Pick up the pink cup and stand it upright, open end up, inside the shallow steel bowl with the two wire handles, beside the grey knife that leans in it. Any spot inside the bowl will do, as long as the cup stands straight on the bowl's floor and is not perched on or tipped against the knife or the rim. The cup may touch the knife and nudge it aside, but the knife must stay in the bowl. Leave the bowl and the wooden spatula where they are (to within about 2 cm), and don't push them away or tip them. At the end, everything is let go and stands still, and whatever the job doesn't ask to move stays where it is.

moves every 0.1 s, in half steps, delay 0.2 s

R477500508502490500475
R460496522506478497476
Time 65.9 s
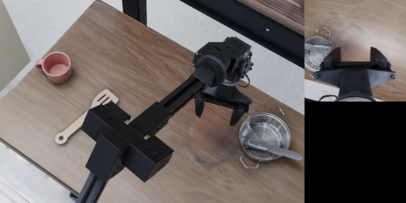C564 R530698340491596473405500530056

R440496526506470499486
R427492535510462499500
R439488534510468497500
R437488532510468497500
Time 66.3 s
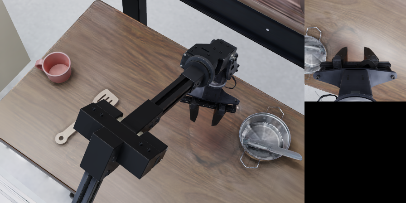C564 R521701342492596472401497517032

R433492533510464497500
R444494528508470497500
R439494530508468499500
R431494533510464499500
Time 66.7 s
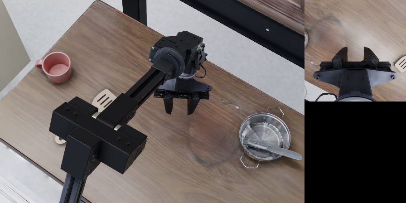C564 R510700346497597475400497499032

R444492528508472499500
R439494530508470497500
R431494533510464497500
R444494526508470499500
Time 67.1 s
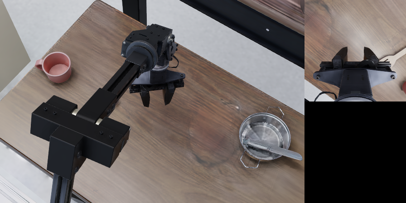C564 R500700351500598478402496482032

R439494530510468499500
R433496533510466499500
R444496526508472499500
R435496529508468499500
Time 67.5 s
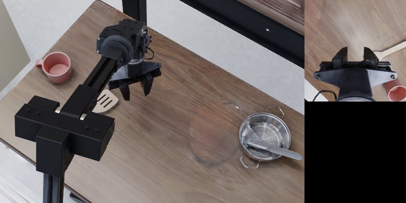C564 R489700355503598482407496464032

R429498531510464499500
R442498526510472499500
R434498527510470499500
R429498531510464499500
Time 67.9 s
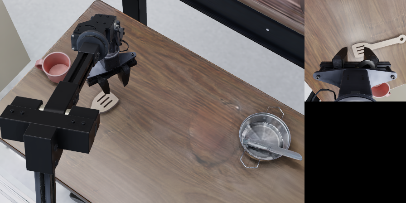C564 R478700360506599486415498448032

R442500526508470499500
R435502529508470501500
R429502533510466501500
R441500530510472499500
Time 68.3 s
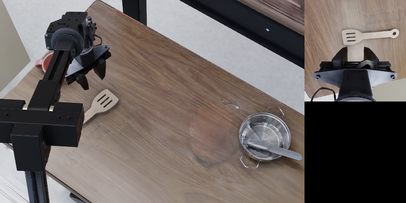C564 R468700362507599490425499434032

R434508527508468499500
R435510529508466501500
R442508526508472499500
R450510521508472499500
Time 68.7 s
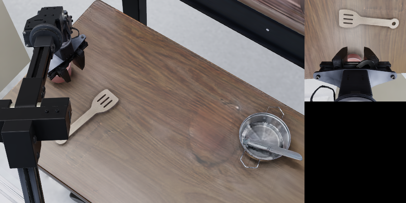C564 R457700367508600496439502421032

R456510519508470499500
R461510516506474499500
R471506515506480499500
R475508515506482499500
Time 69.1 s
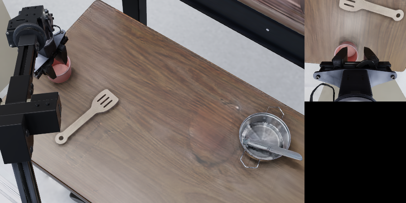C564 R449702370508600500452503412032

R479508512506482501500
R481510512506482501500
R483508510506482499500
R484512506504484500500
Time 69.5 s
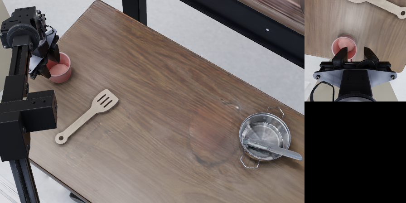C564 R446703371507600502461505408032

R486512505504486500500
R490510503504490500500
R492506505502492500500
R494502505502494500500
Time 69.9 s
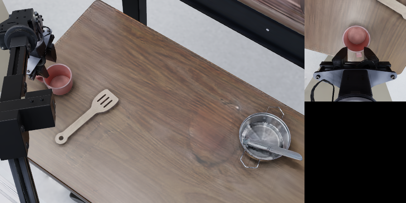C564 R445705372506600505467507406032

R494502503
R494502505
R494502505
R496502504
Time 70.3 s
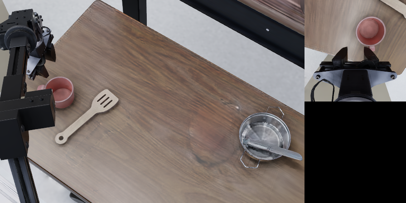C564 R445705372506600505468507406032

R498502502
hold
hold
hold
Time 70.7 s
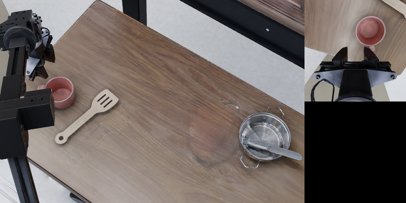C564 R444705372506600505469506405032

R512496481502502500500
R524496459502504500500
R532498438502504498500
R530490443506502497500
R526488455
R521500470
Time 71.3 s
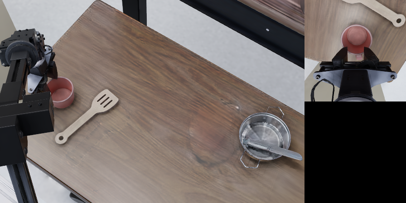C564 R446709361506600504469506405032

R518510476
R514514480
R511506489
R510506497
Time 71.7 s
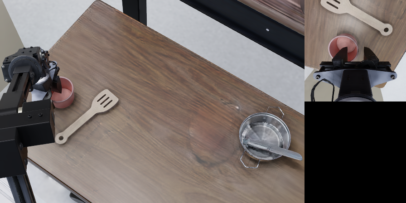C564 R448712356507600504468506405032

R508508499
R510512497
R510514495498500498500
R508512497
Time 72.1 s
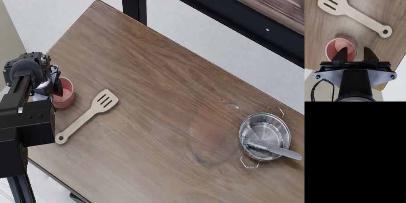C564 R448713356506600507468508405032

R508510499500500498492
R508512499500500498492
R508508497498502498471
R508506495498502498475
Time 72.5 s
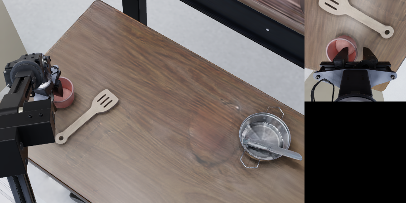C564 R449713356506599508469510405025

R508504497498502498488
R508502497498502498494
R506502497500500498494
R508502497500500498494
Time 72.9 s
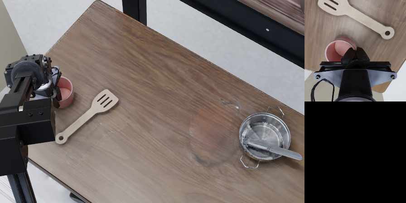C564 R449714356507599507469509405006

R506502497
R504502498
R504502498
hold
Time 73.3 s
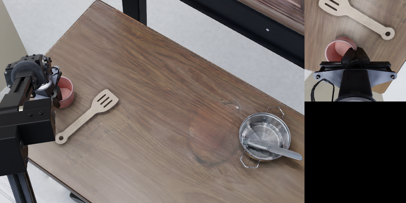C564 R449714356507599508470510405006

R506478499
R508458499
R538442494
R565436489502502502494
R580442494504504504494
R582456492504506504494
R573466489502506504494
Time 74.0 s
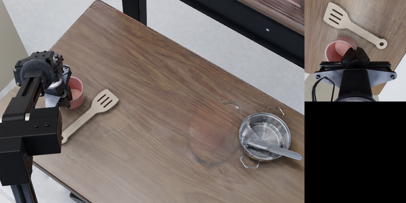C564 R459707354508600505472507404006

R573470489502506502494
R575472490504506502494
R573476489504506502494
R575478488502506502494
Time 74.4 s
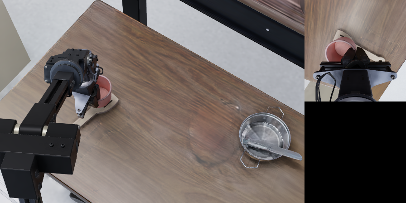C564 R473703351508600505472507404006

R577478488
R575478490504504502494
R577478490506506501494
R580478492504506502494
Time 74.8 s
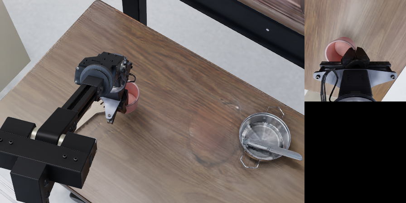C564 R486702347506600503472504404006

R580478494504504502494
R580482492504504500494
R581484490504506500494
R578486492504506502494
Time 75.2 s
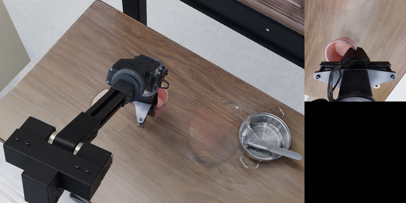C564 R500699345507600505472507404006

R579490490
R579494486
R577492488
R577494488
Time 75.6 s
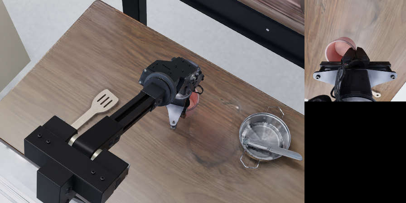C564 R514697343507600506471508405006

R579494488
R577496486
R577498486
R577500486
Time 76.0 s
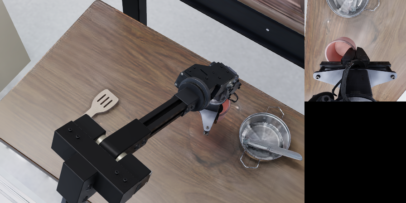C564 R528697340507600506471508405006

R575500486
R575504486502502500494
R569506487
R555506490
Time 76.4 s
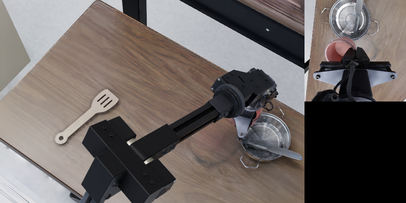C564 R542697337507600506470508405006

R544510494
R534512497
R526514497
R518508500
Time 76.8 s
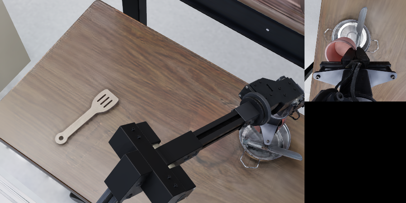C564 R551699335507600506469508405006

R508508503
R503508506
R501508508
R499510508
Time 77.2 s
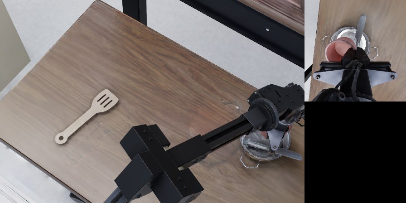C564 R553702334506600505469507405006

R501506508
R501504508
R499508508
R499506508
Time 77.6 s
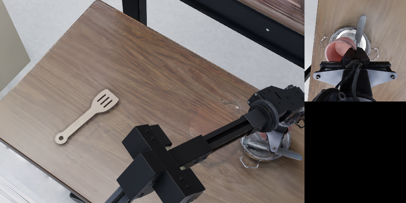C564 R554704334506600505469507405006

R499500508
R497498506
R499496506
R499496508
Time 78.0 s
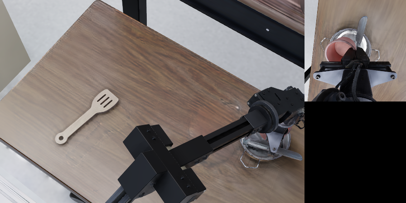C564 R554705334507600506469508405006

R499496508
R499496506
hold
hold
hold
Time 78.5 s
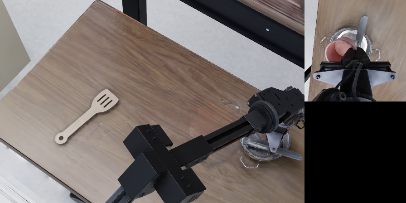C564 R554705335506600507469508405006

R499502508500498500494
R499502512500496500494
R497506514
R502504516502498500494
R497508512
R494512505
R492512503498498502494
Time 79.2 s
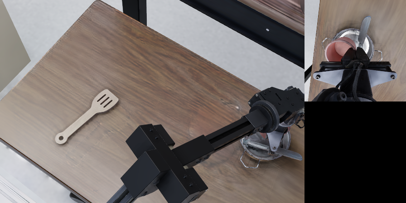C564 R554706336506600507470509405006

R494514501
R494512501
R496514500
R494516503
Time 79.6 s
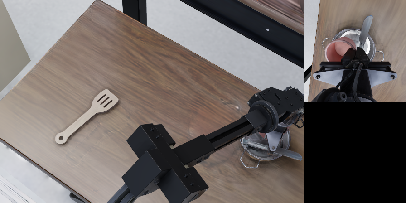C564 R554708336506600507470509405006

R494518501
R494516501
R494518499
R492514499
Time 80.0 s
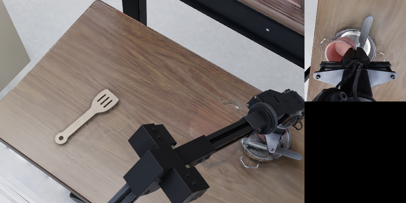C564 R554710336506600507470509405006

R493514495
R499512492498502502494
R501512490
R501512490
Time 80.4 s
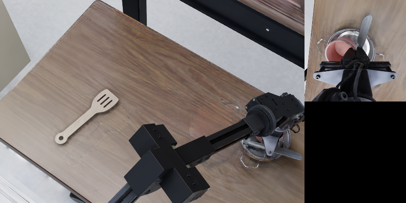C564 R553712336506600507471509405006

R502510496
R502512496
R500510496
R500506498
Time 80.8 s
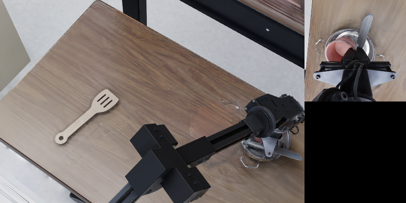C564 R553713336506600507471508405006

R500508496
R500506496
R498506496
R498506496
R500506496
R500506496
R498504498
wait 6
R500502498500502500514
R500502500500502500506
hold
R500496502
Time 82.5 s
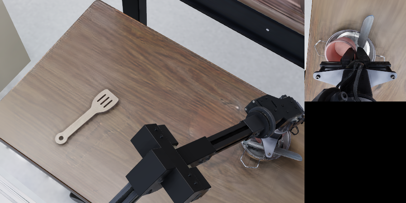C564 R553715335506600507470508405014

R500496502
R500496502
R500496502
R505482506502500498505
R509466507502500498505
R509460507502500498513
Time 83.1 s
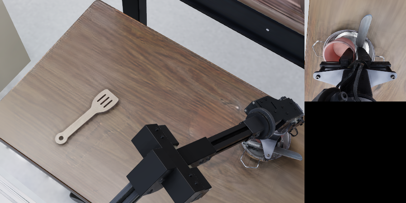C564 R553715335506600507470508405013

R507456505502498498511
R504440504504500496511
R500426500504504498506
R491410495502504498500
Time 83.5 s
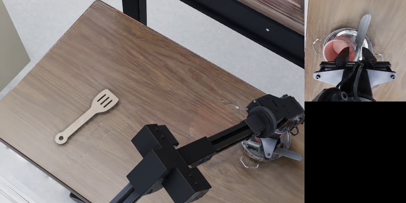C564 R552713335502600505471506405028

R481406488
R487434491
R496462498
R500484500
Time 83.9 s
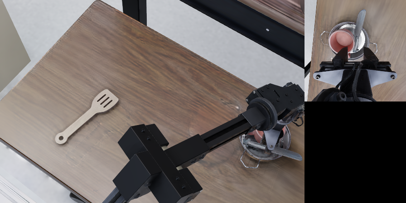C564 R551698334504600507470508405031

R498490500
R498490498
R498490498
R500492500
R500490502
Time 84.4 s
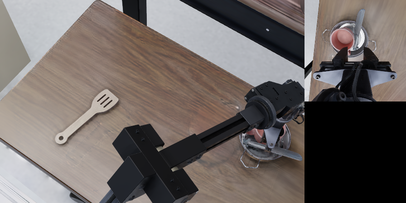C564 R551698334504600507469507405031

R500496500
R500496502
hold
hold
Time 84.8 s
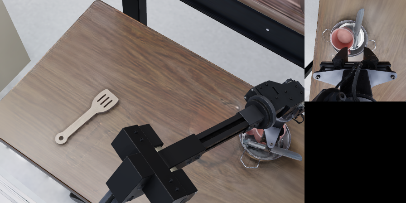C564 R551697334504600507469508405031

hold
hold
hold
hold
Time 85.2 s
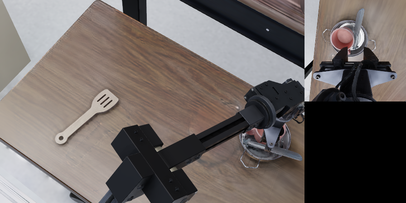C564 R551697334504600507469508405031

hold
hold
hold
hold
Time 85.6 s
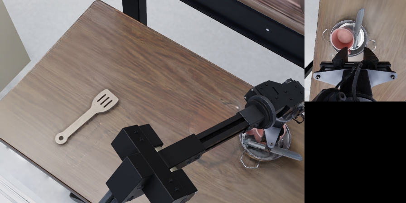C564 R551697334504600507469508405031

hold
hold
hold
hold
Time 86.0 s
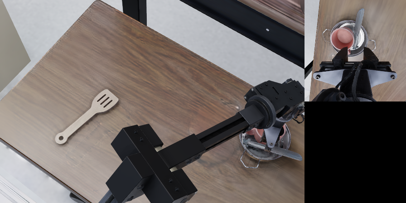C564 R551697334504600507469508405031

done
